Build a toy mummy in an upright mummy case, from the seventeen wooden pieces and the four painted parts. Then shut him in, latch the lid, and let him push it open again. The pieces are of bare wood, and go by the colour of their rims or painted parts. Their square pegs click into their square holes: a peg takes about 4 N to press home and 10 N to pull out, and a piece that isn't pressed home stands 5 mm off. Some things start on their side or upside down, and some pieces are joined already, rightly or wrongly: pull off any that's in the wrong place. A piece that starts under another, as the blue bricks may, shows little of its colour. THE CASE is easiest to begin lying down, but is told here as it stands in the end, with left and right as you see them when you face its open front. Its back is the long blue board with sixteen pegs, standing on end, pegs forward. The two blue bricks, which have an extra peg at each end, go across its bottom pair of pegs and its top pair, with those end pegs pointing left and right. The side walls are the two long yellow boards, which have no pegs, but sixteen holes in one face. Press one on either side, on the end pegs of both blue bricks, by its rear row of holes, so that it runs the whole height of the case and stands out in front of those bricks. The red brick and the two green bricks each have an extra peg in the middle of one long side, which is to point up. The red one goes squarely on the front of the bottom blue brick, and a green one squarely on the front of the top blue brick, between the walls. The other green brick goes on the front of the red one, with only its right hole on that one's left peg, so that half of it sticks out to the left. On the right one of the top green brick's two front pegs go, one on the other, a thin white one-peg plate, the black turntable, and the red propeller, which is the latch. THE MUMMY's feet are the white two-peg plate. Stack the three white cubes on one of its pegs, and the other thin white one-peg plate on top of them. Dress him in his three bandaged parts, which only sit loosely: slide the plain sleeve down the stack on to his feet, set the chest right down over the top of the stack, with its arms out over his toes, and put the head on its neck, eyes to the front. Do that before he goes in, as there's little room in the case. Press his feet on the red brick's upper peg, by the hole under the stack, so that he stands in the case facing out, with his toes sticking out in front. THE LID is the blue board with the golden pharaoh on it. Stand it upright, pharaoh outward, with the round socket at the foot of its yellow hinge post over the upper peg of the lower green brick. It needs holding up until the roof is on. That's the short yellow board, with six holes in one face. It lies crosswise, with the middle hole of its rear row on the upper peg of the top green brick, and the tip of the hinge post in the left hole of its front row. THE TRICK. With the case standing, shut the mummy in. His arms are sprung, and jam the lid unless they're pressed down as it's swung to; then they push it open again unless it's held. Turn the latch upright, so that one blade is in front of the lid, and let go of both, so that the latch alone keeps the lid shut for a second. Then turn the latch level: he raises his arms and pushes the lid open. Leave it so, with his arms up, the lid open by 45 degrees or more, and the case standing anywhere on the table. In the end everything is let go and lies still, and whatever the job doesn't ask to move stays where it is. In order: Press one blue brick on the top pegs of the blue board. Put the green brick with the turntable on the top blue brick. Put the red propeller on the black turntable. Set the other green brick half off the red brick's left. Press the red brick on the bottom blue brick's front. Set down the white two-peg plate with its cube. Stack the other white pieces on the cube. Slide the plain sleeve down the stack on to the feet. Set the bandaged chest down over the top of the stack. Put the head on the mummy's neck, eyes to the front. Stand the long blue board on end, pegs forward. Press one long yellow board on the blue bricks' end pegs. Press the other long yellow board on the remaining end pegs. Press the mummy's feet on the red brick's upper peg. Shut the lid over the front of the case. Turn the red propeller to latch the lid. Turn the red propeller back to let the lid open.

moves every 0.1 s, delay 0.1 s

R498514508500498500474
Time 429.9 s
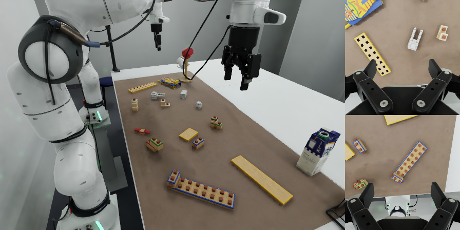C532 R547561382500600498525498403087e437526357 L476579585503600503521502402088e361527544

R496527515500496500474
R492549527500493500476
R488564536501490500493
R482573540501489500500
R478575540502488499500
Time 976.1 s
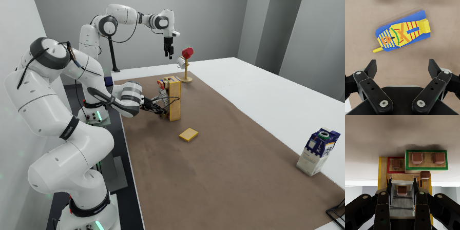C532 R488652498576555533460500592031e390551403 L493608637500600501539501408087e394537569

R504505504
R503503505
R501501506
R500501504
R499501503
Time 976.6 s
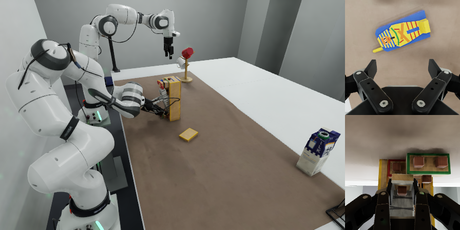C532 R489653499577555533460501592031e389552404 L493608637500600501539501408087e394537569

R499501502
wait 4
R499496498
R498492497
R498492497
R498492497
R498492497
R498492497
R498492496
R498492496
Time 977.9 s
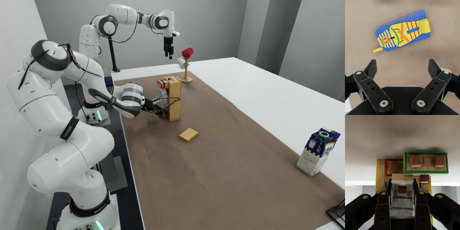C532 R489653500577555534460500592031e389553404 L493608637500600501539501408087e394537569

R499493496
R499496495
R499499494
R500500495
R500500497
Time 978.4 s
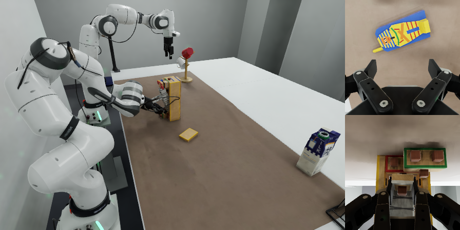C532 R488651499576555534460500592031e390551403 L493608637500600501539501408087e394537569

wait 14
R501503502
R502506503
R502509504
R502510504
R502509504
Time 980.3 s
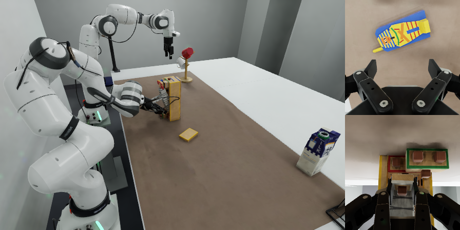C532 R488651498577555533460500592031e390550402 L493608637500600501539501408087e394537569

R502509504
R502508504
R502508505
R501507505
R502506505
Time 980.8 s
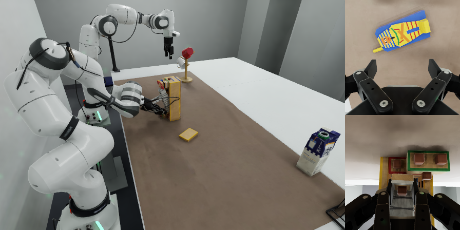C532 R489652498577555533460501592031e389551403 L493608637500600501539501408087e394537569

R501503505
R501501504
R500501502
hold
hold
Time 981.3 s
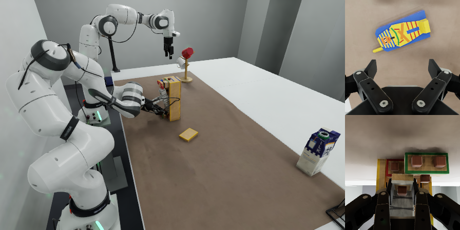C532 R489653499577554533460500592031e389553405 L493608637500600501539501408087e394537569

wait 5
R499496498
R498492497
R498492497
R498492497
R498492497
R498492497
R498492497
R498493496
R498495496
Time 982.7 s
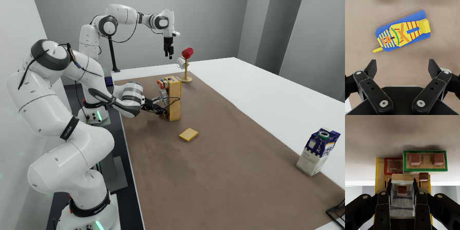C532 R489651500576555534460499592031e389552404 L493608637500600501539501408087e394537569

R499498495
R500500495
R500500497
hold
hold
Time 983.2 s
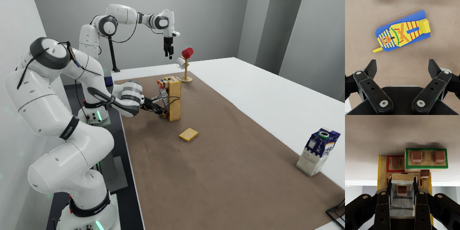C532 R488651499576555533460500592031e390550403 L493608637500600501539501408087e394537569

hold
R501503501
R502506502
R502509503
R502509503
R502509503
R502509504
R502508504
R502508504
R502508504
R503507504
R503506504
R503503505
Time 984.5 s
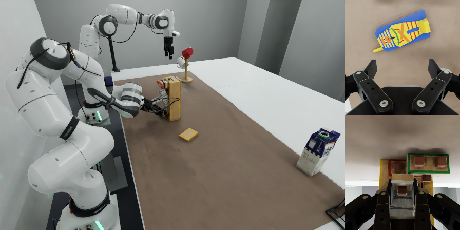C532 R489653498577555533460501592031e390551403 L493608637500600501539501408087e394537569

R501501506
R500501505
R500501504
R500501503
R499501502
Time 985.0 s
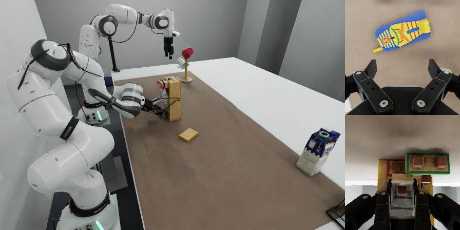C532 R489653499577554533460500592031e389553404 L493608637500600501539501408087e394537569

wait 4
R499496498
R498492497
R498492497
R498492497
R498492497
R498492497
R498492497
R498492497
R499493496
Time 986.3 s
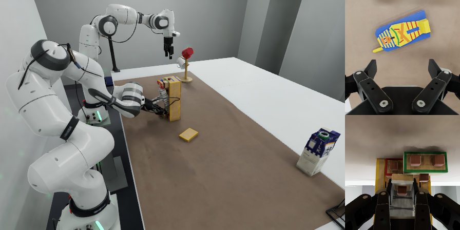C532 R489652500577554534460499592031e389553404 L493608637500600501539501408087e394537569

R499496495
R500500494
R501500495
R501500497
hold
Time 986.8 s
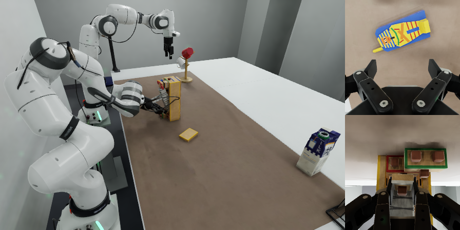C532 R489651499576555534460500592031e390551403 L493608637500600501539501408087e394537569

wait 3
R501503502
R501506502
R501509503
R501509503
R501509503
R501509503
R502509503
R502508503
R503506503
R503504505
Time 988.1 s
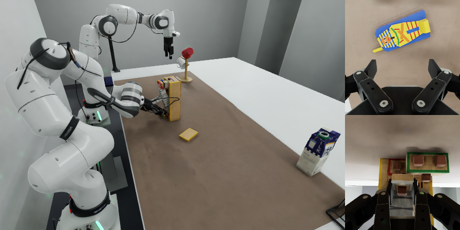C532 R489653498577555533460501592031e389551403 L493608637500600501539501408087e394537569

R502501506
R501501504
R500501503
R499501502
hold
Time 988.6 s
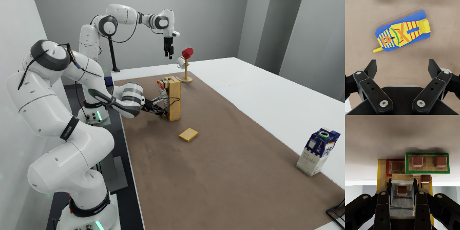C532 R489653499577554533460500592031e389553404 L493608637500600501539501408087e394537569

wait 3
R498496498
R498492497
R498492497
R498492497
R498492497
R498492497
R498492497
R498492497
R498493496
R499496495
R500499494
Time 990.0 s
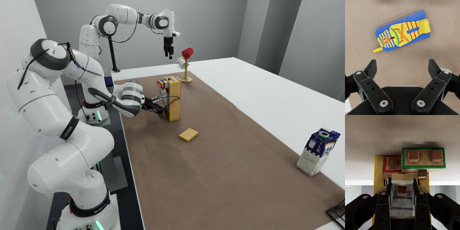C532 R489651500576555534460499591031e389552404 L493608637500600501539501408087e394537569

R500500495
R501500497
hold
hold
hold
